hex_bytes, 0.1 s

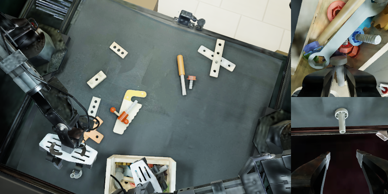R -230 658 -94, -22 77 -60, 94 0 -35, 45. L 42 717 -109, 27 93 24, -46 -9 88, 13. Camera 779, 0 98 18, 100 0 0

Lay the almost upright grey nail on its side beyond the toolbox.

8008008008008008003E57E580074A800800800FFF
